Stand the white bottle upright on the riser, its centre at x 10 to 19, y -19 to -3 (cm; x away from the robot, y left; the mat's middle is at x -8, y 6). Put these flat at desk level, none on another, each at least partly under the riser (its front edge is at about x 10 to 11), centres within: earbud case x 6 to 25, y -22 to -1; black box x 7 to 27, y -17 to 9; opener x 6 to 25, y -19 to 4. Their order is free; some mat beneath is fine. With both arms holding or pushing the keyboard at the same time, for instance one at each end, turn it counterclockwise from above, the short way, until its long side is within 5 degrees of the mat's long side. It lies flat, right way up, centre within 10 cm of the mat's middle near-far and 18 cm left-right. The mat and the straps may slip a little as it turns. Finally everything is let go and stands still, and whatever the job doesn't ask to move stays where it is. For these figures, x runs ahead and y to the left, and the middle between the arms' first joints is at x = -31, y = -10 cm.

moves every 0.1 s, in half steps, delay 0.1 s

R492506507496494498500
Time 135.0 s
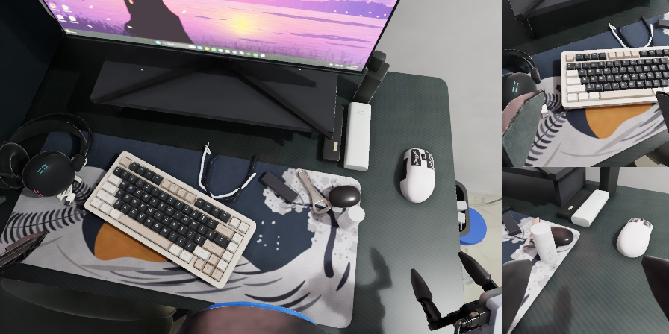C568 R575637264470526592595506529082e555645201 L421617276549558565582495443082e423610215

R483510515494486498500
R479514519492482496500
R477514521492480496500e525480489
R481512515494484496500e521476483
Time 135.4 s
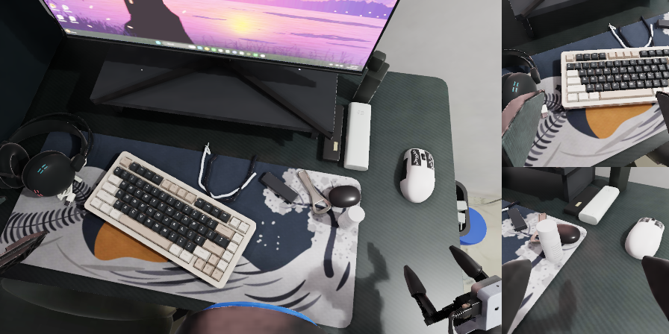C568 R573639266465531588593505535082e557644202 L421617276549558565582495443082e423610215

R477510517496482498492
R477508521496482498492
R475510520494480496500
R477514519492480496500
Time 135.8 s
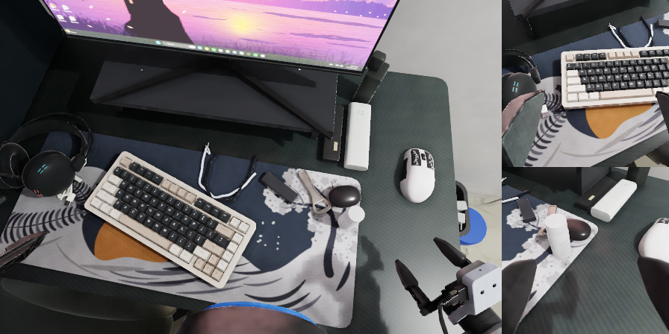C568 R569641270456535583589505545075e561641201 L421617276549558565582495443082e423610215

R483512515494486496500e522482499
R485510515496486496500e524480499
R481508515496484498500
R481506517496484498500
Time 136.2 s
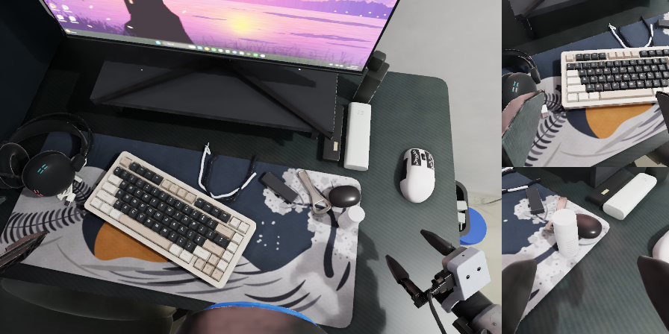C568 R566644272450540577585505553074e565639202 L421617276549558565582495443082e423610215

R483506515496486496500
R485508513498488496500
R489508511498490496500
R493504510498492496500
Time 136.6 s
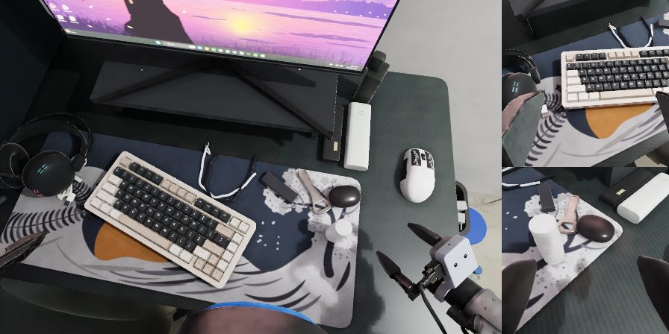C568 R562645275443542571580506560074e567638204 L421617276549558565582495443082e423610215

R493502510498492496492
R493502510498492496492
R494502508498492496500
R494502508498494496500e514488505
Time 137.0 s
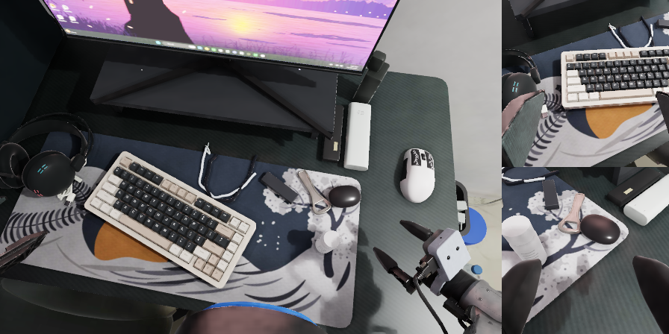C568 R561646276441544567577506564067e569637206 L421617276549558565582495443082e423610215

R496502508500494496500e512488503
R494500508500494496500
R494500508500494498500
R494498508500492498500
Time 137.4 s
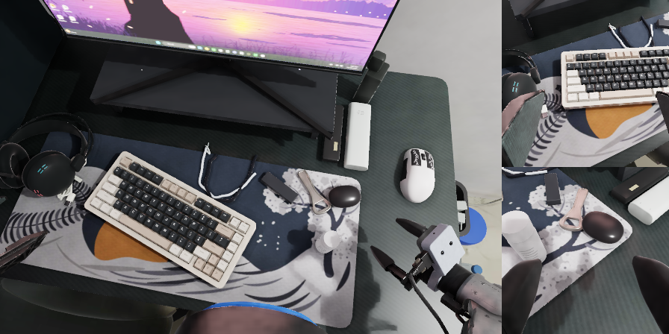C568 R560648277440547564575505566067e571636207 L421617276549558565582495443082e423610215

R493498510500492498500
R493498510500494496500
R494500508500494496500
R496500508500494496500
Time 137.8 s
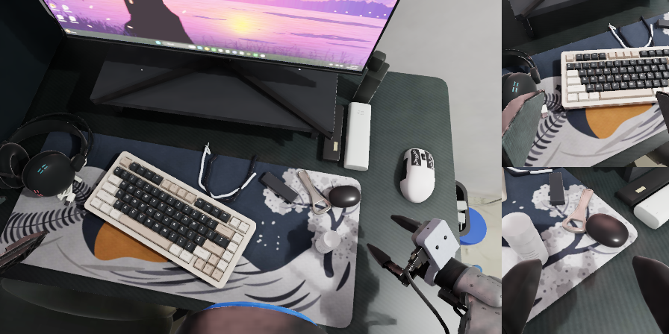C568 R558648278437548561572506569067e572636208 L421617276549558565582495443082e423610215

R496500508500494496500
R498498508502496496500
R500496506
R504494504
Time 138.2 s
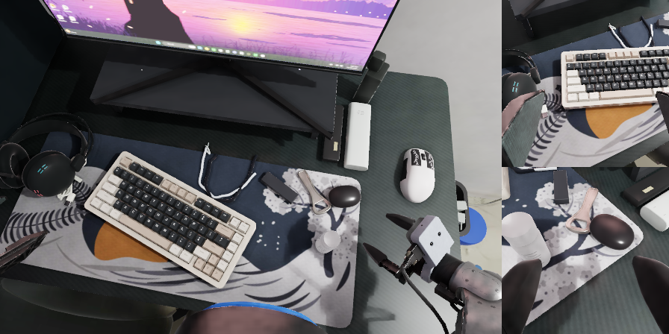C568 R557649279436549559570506571067e573635210 L421617276549558565582495443082e423610215

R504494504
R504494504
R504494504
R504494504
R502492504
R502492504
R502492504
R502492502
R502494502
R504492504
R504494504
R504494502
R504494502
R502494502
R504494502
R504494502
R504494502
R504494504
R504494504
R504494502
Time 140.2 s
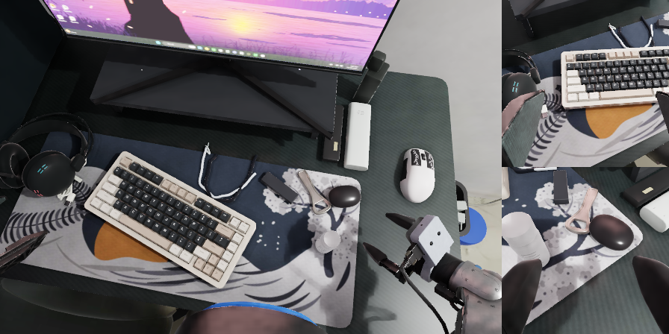C568 R557649279436549559570505571067e573635210 L421617276549558565582495443082e423610215

R502494502
R502494502
R502494502
R494494494
R487494485
R481496479
R479496479
R477494479
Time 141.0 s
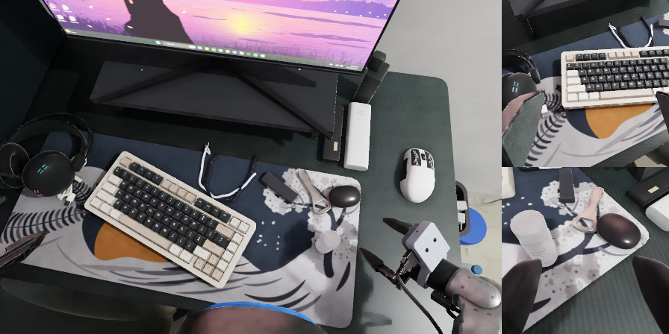C568 R555649276437550559570504571067e571636207 L421617276549558565582495443082e423610215

R479494481
R477496479
R477496479
R475496476
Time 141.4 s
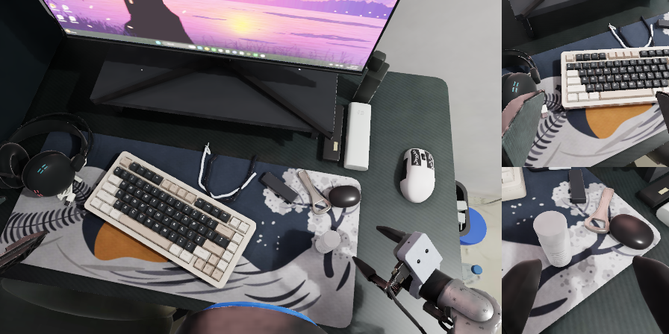C568 R551649273437550560570504571067e569636203 L421617276549558565582495443082e423610215

R475496476
R475498476
R477498479
R480506493e499490488
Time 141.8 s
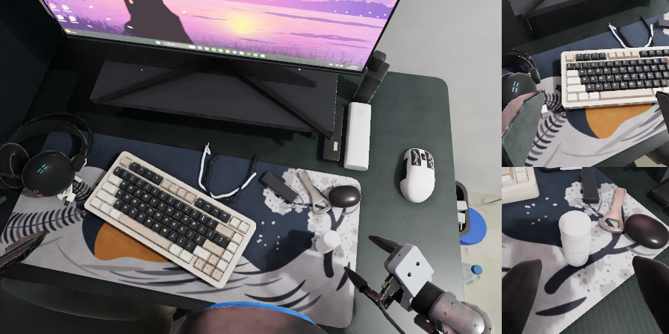C568 R547649268437549560570504571067e566636199 L421617276549558565582495443082e423610215

R482514507e506494498
R477520515
R477522517
R479524517
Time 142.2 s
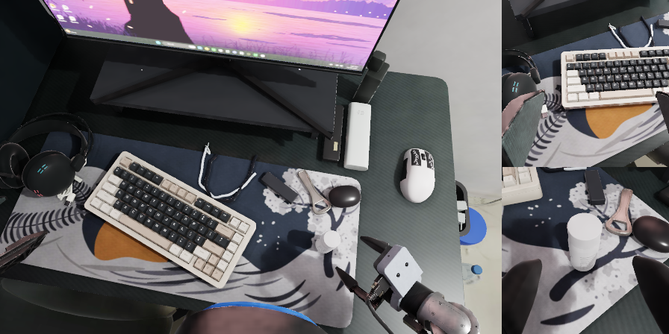C568 R544651269437549560570503571067e565635198 L421617276549558565582495443082e423610215

R481526517
R481526517
R479524517
R477522517
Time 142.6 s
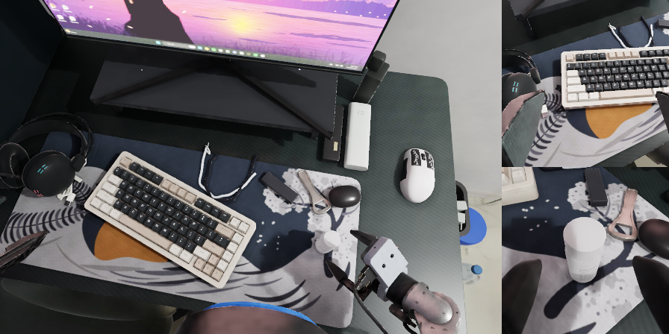C568 R541654273437549560570503571067e566637201 L421617276549558565582495443082e423610215

R477522517e509504519
R477522517e509504521
R475520516
R477512513
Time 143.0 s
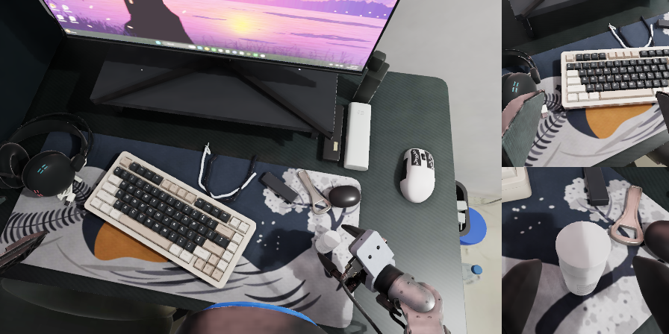C568 R538658276437550560570503571067e567638204 L421617276549558565582495443082e423610215

R488510505
R494506502
R496502500500498502460
R496500500500498502460
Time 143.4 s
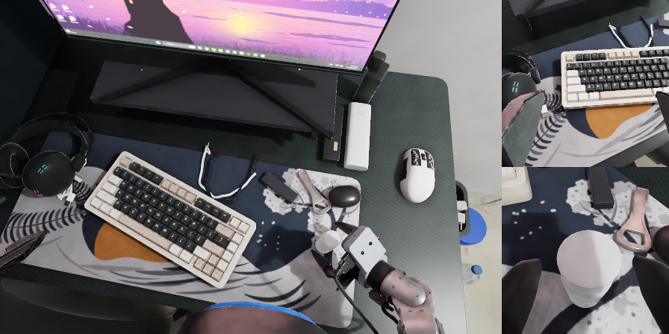C568 R536660277437550559570504571060e567639206 L421617276549558565582495443082e423610215

R496498500500498502460
R496498500500498500466
R496498500500500500469
R496498500500500500469
